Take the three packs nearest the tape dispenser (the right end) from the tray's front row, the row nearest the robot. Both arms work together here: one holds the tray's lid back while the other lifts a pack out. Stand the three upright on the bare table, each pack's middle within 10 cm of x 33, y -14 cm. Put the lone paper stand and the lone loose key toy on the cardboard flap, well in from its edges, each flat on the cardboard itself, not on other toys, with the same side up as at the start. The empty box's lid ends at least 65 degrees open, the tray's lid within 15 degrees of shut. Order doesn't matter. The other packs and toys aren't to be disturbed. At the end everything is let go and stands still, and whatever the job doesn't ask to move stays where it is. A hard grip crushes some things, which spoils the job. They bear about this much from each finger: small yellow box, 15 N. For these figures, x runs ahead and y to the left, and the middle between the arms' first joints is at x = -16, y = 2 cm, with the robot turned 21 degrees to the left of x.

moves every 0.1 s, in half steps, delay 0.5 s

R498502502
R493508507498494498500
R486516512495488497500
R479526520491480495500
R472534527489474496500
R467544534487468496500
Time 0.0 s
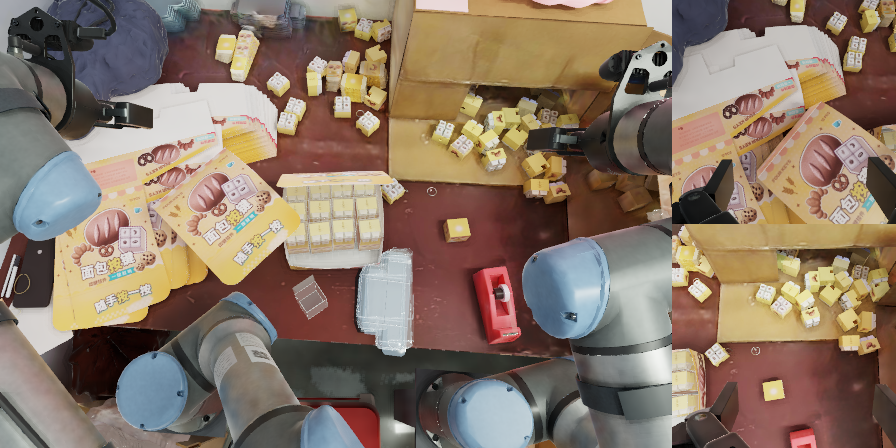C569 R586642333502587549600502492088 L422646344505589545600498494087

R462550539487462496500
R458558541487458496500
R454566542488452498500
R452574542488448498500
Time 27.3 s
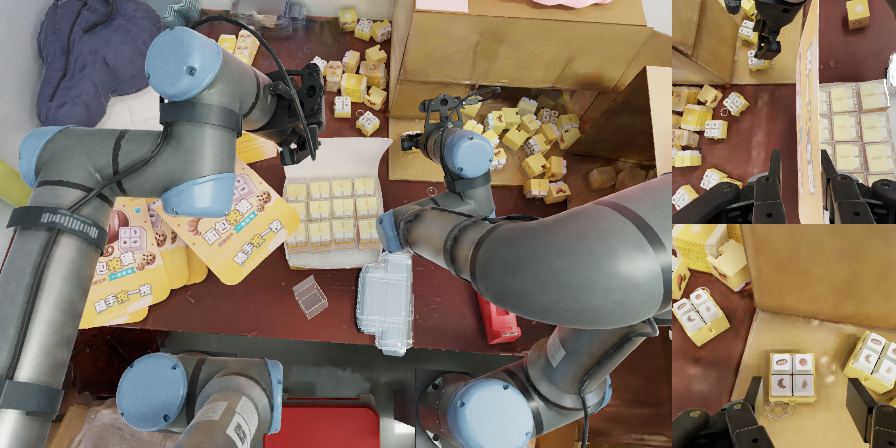C569 R555727391492578561599500513058 L495663350541587529506529404026

R570498322471504497500
R571508308469504497500
R565518317471504497500
R553522345475504498500
R534518399484502499500
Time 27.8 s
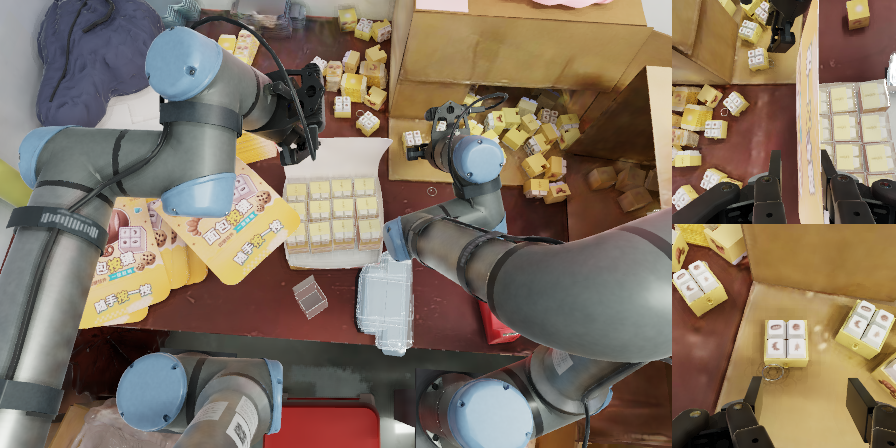C569 R559726380492583555599500514058 L495663350541587529506529404026

R516508453494502499500
R504502489
hold
hold
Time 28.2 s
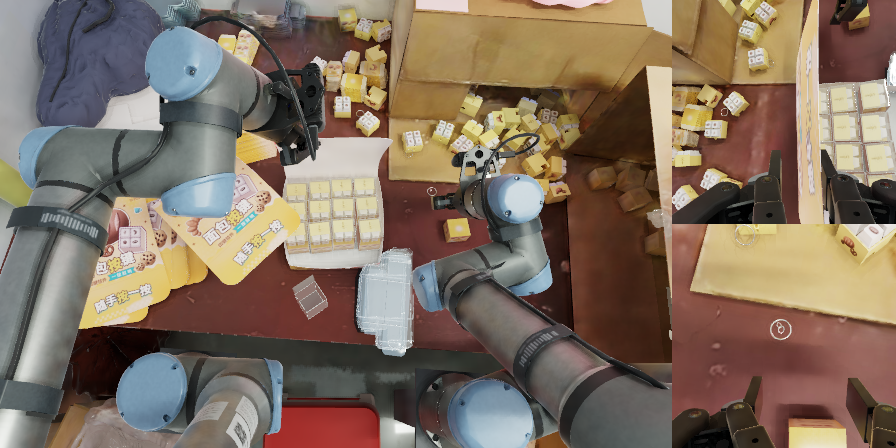C569 R571728347495592539599500511058 L495663350541587529506529404026

hold
hold
R502508502506500501500
R503518504511500502500
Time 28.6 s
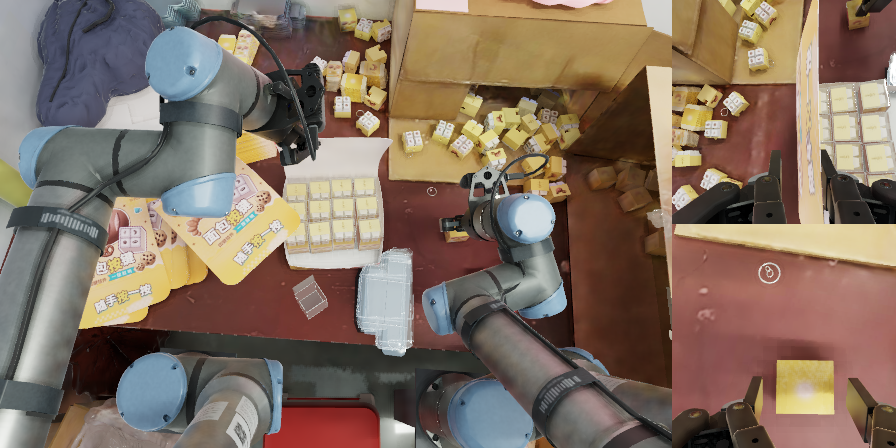C569 R574730337497594534599500510058 L495663350541587529506529404026

R504522501512500502500
R504520501511500502500
R504518501510500500500
R502520502510500500500
R502516502508500501500
R500514500
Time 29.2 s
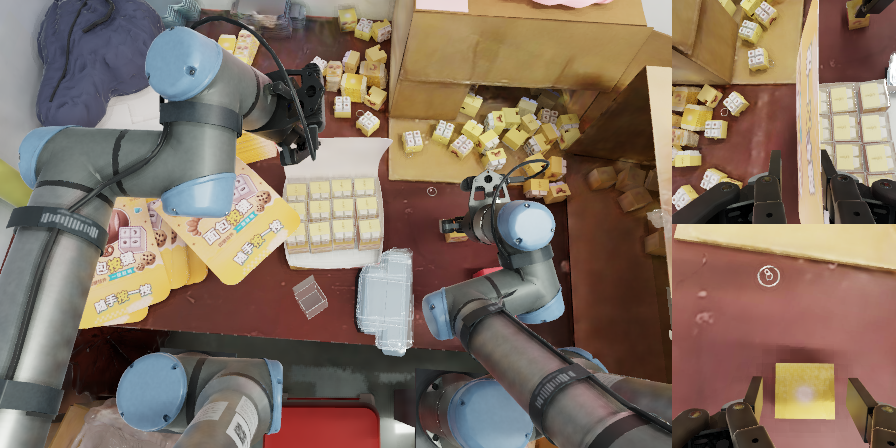C569 R574731338496593537599500510058 L495663350541587529506529404026

R500512500
R500514500
R500512500
R500512500
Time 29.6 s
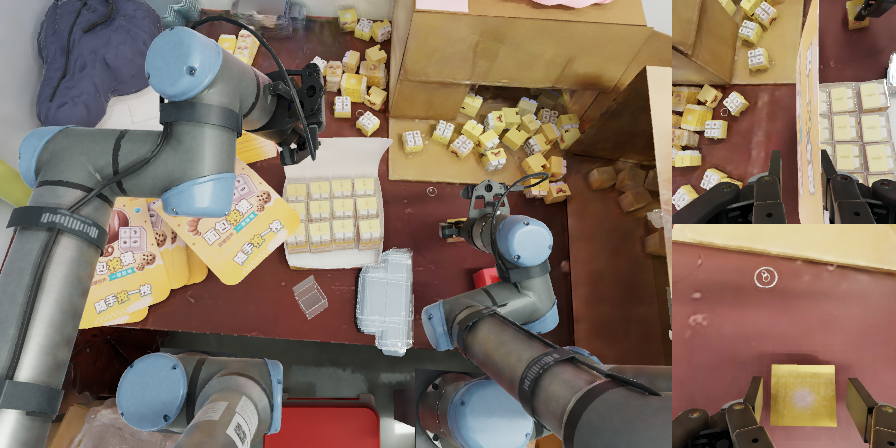C569 R574735338495590544599500510058 L495663350541587529506529404026

R500510500
R500508500
R500506500
R502506500
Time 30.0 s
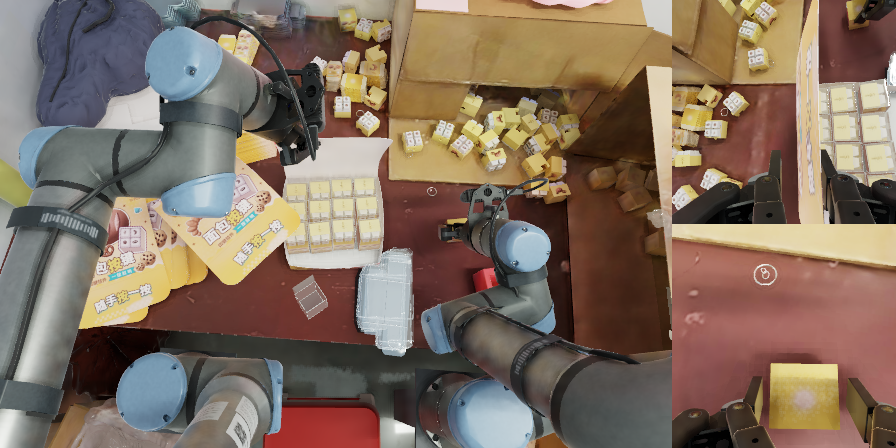C569 R574737338495589545599501511058 L495663350541587529506529404026

R500506500
R500506500
R500506500
R500506500
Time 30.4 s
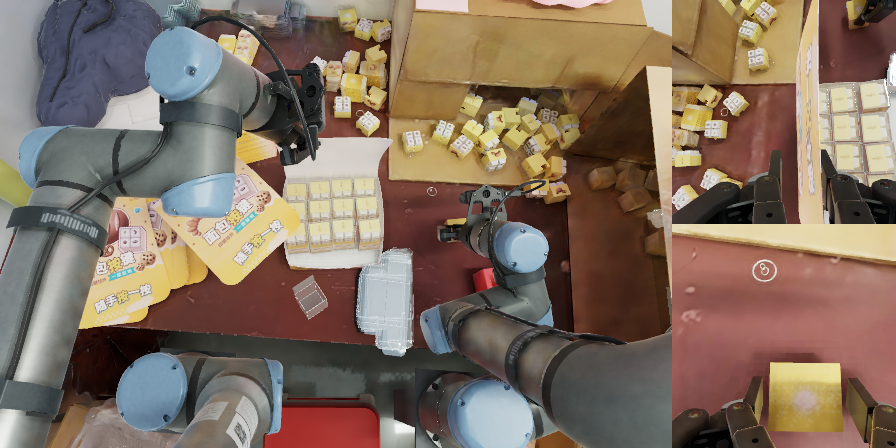C569 R574739338495589545599501511058 L495663350541587529506529404026

R502506500
R500506500
R500506500
R500506498
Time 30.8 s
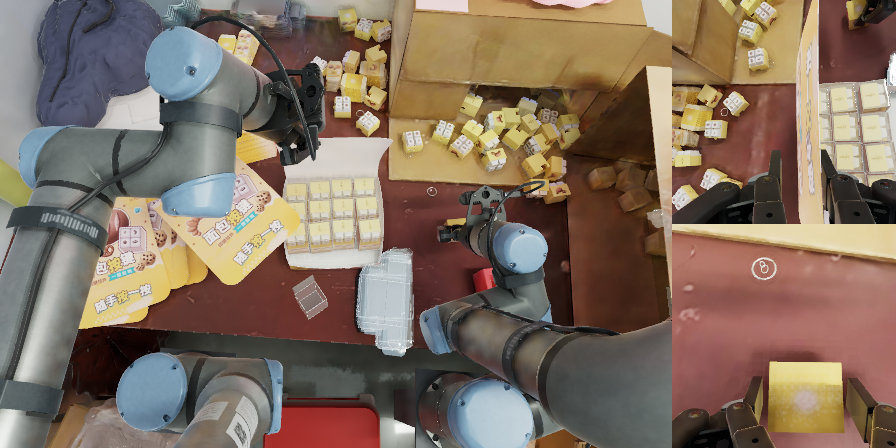C569 R574740338495589545599501511058 L495663350541587529506529404026

R500506500
R500506500
R500504500
hold
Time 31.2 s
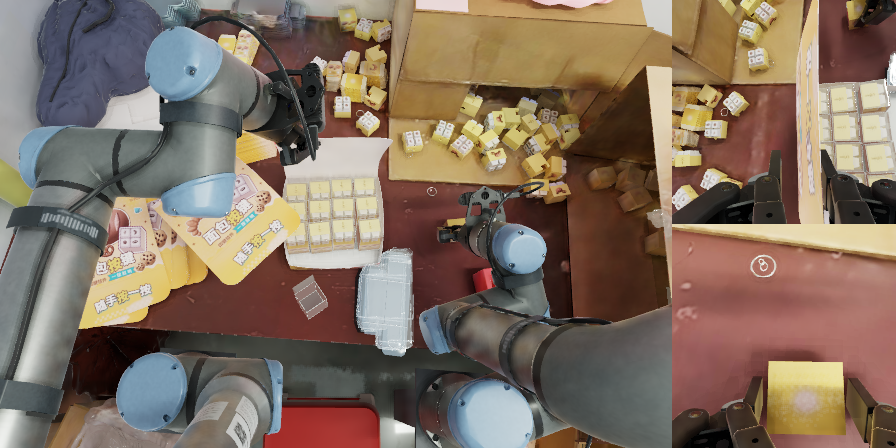C569 R574741338495589545599501511058 L495663350541587529506529404026

hold
hold
hold
R500500500500500500484
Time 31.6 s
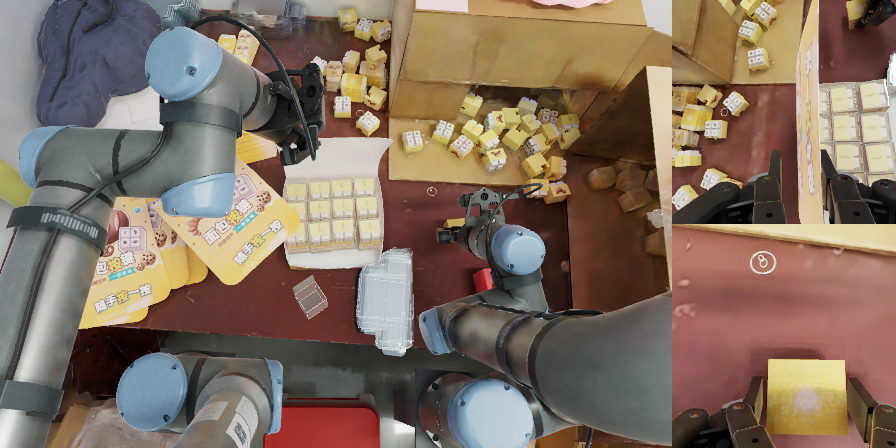C569 R575742338495589545599501511058 L495663350541587529506529404026

R500500500500500500484
R500500500500500500484
hold
hold
hold
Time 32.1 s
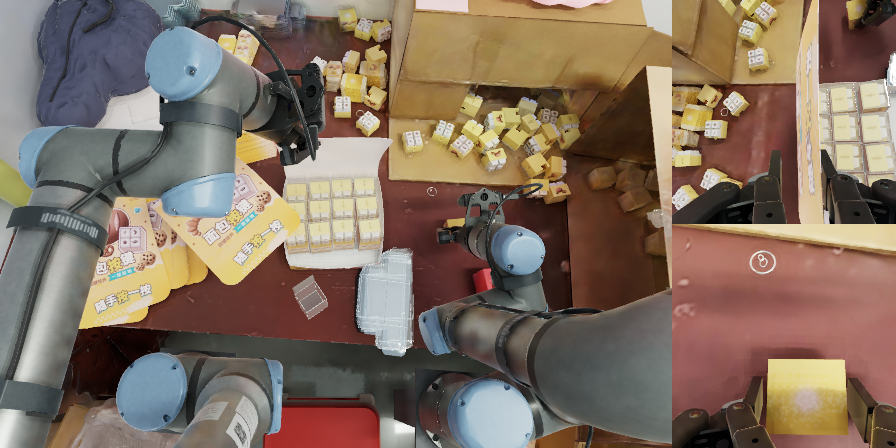C569 R575742338495589545599501511058 L495663350541587529506529404026

hold
hold
hold
hold
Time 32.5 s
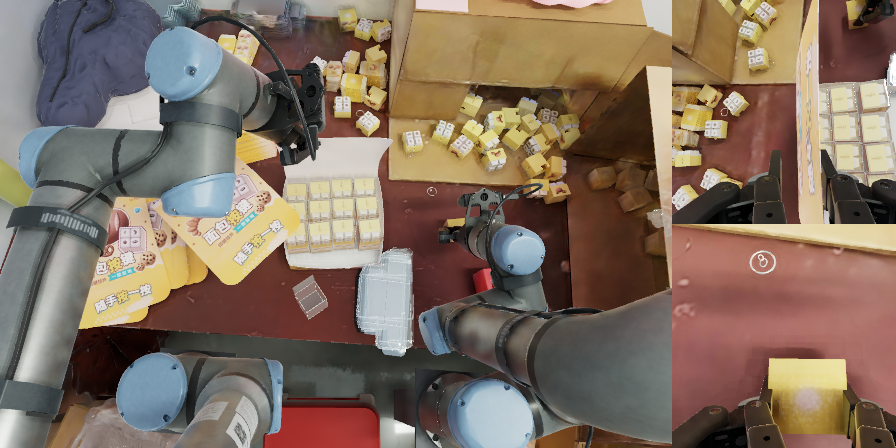C569 R575742338495589545599501511042 L495663350541587529506529404026

hold
R500486500
R500470502
R498454512
R496448523
R494446537
R493446544
R495466531
R498484512
hold
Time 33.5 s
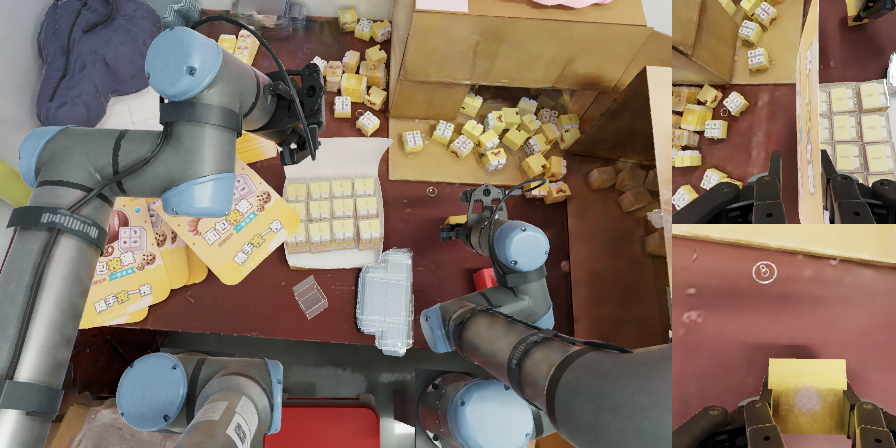C569 R574737339495589545599500511042 L495663350541587529506529404026

hold
hold
hold
R495498519500496500500
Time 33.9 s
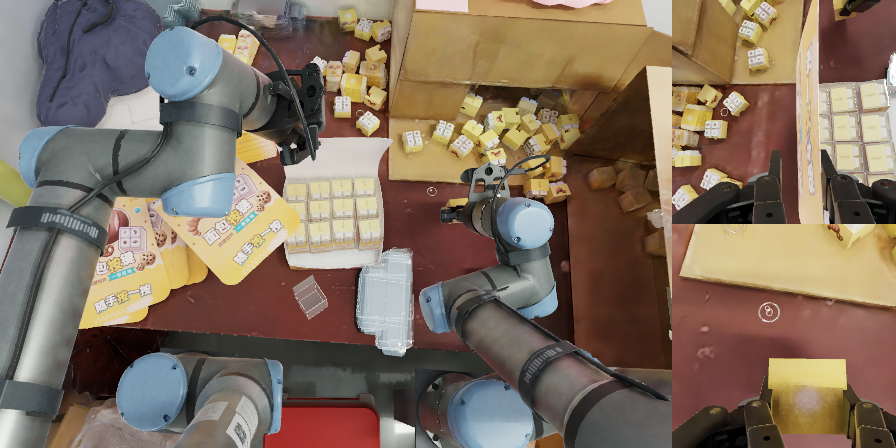C569 R573729345495589545599500511042 L495663350541587529506529404026

R482496564500490498500
R468496625498482498500
R461504671498476500500
R466518684500474500500
R476528662502476500500
R486526612502484500500
R497514553500492500500
